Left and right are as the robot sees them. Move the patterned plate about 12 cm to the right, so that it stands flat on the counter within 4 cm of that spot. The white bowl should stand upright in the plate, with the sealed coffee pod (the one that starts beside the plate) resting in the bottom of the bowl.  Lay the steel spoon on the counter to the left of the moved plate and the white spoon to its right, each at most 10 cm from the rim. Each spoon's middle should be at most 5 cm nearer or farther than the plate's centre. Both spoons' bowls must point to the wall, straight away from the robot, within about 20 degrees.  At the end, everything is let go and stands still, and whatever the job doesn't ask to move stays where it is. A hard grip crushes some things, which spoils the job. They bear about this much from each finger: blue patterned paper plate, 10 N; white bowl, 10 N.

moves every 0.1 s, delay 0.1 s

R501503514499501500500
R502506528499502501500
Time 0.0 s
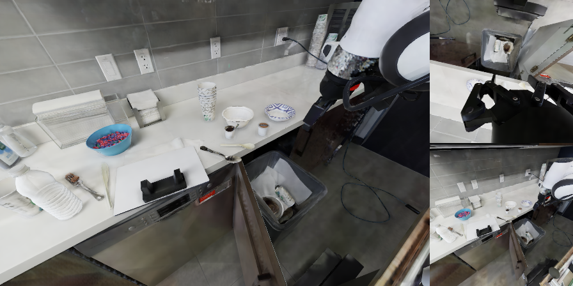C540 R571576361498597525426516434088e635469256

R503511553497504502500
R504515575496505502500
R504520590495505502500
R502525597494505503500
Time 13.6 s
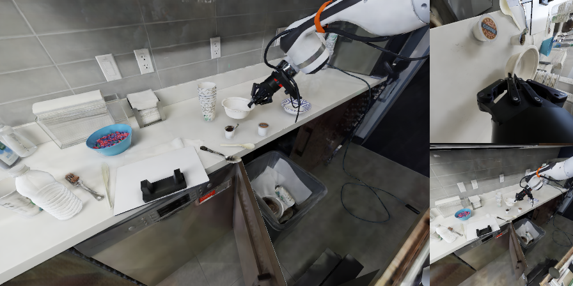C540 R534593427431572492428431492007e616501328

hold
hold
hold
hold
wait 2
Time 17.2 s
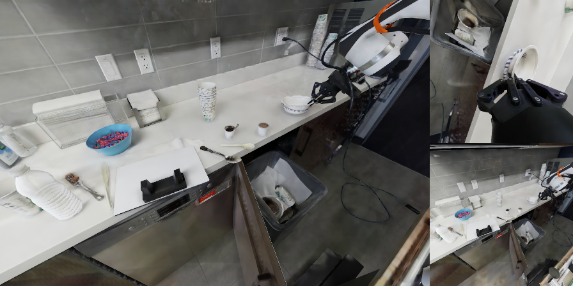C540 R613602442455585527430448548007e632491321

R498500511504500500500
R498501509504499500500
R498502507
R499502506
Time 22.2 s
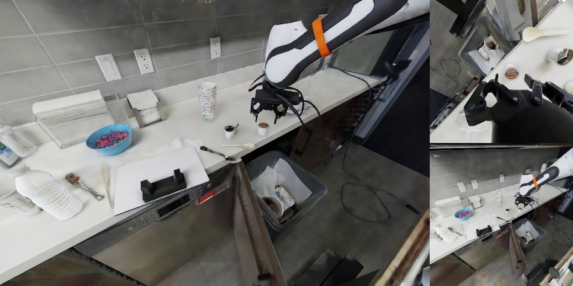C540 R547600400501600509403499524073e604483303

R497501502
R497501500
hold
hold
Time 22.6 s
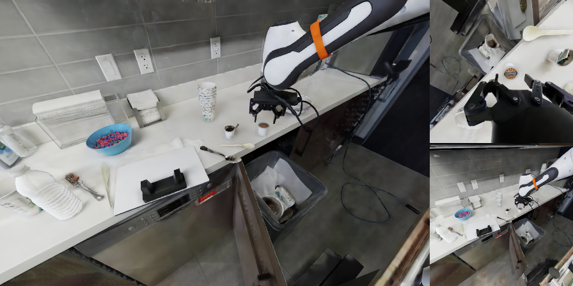C540 R546601401503599510403500523073e603484304

hold
hold
hold
hold
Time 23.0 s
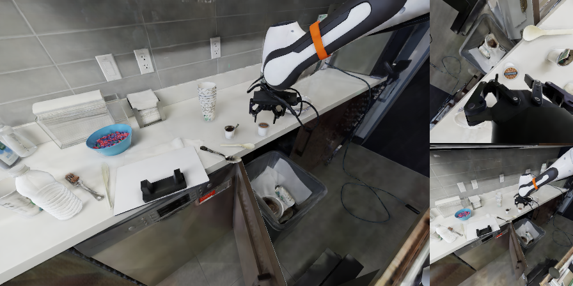C540 R547601401503599511403501523073e603484304

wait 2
R500509499
R500518499
R499526499
R499531500
R498524501
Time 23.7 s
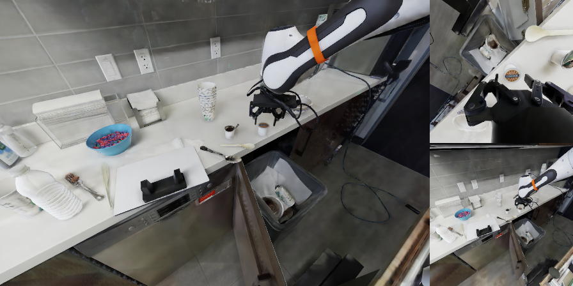C540 R547605400504600509403502523073e602485305

R498516502
R498507502
R498501502
R498500502502500502460
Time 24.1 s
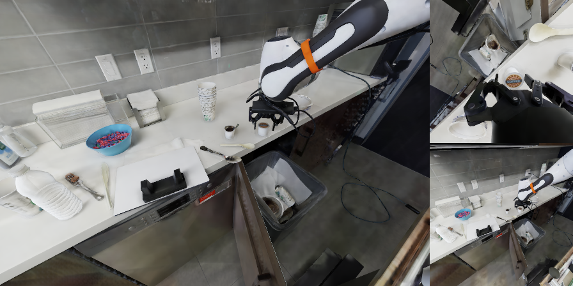C540 R547609400505600509403503523073e601487307

R498500502502500502460
R499500501501500502460
R500501499501500501461
R501501498500500501470
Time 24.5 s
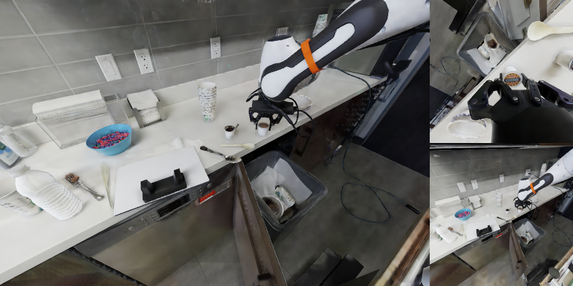C540 R546609401503599510403501523049e601487307

R501502497500500501475
R502501497499500501475
R502501497499500501475
R502501497
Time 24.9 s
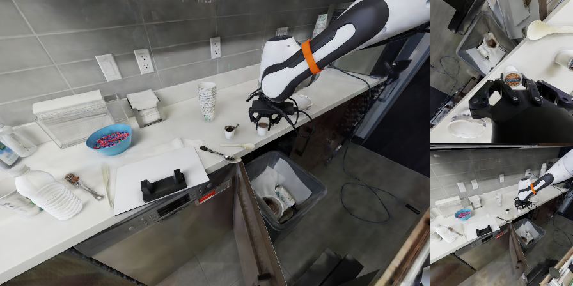C540 R546609401503599511403500523049e601487307

R502501497
R502501497
R501501497
R500488497
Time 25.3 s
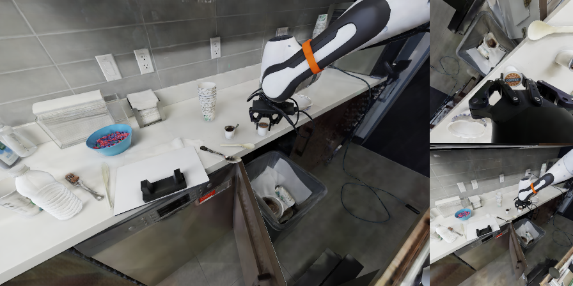C540 R547609401503599511403500523049e601486306

R499474497
R499463498
R498453498
R497460499
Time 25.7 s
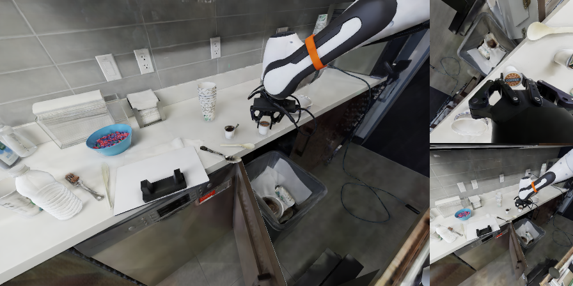C540 R547604401503599511403500524049e603485305

R496471499
R496483500
R496491500
R496494501
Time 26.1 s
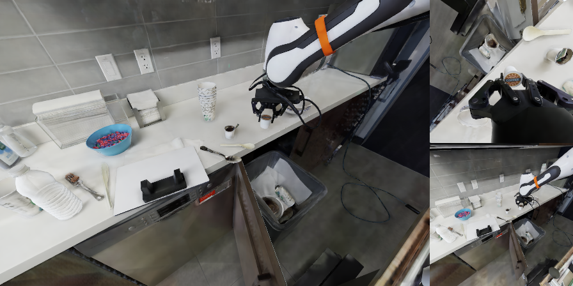C540 R548598400502599511403500524049e604482302

R496493501
R495493502
R496493503
R497495503
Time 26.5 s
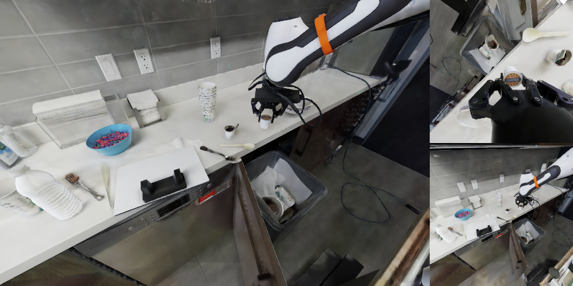C540 R547597400502599510403500523049e604482302

R499497503
hold
hold
R500502500
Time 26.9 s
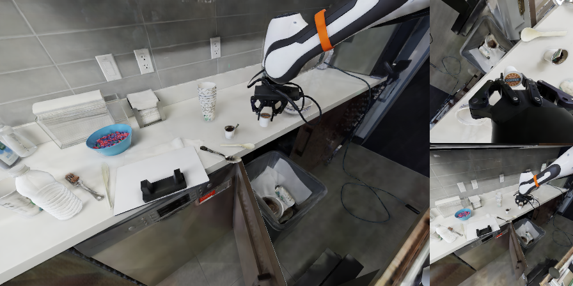C540 R547596401502599510403500523049e604482302

R499502500
R499502500
R500502500
R500502500
R500502500
R500502500
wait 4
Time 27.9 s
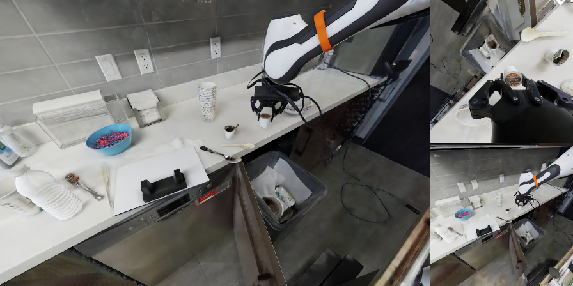C540 R546597400502600510403500522049e605482302

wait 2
R501486502
R503471504501498500490
R515461514501496500490
R528454523500494499490
R547464537500494499490
R559476548499493499490
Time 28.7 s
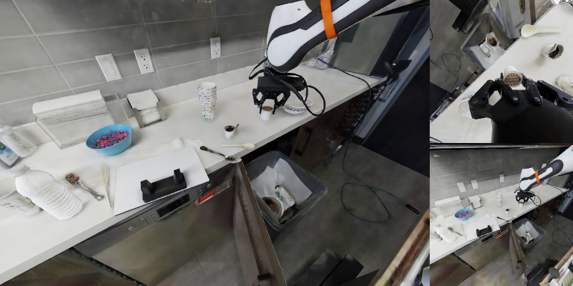C540 R551587407502599511402500519049e607482303

R565489555499493500490
R566497559499493500490
R563502562499493499490
R560504563499492499490
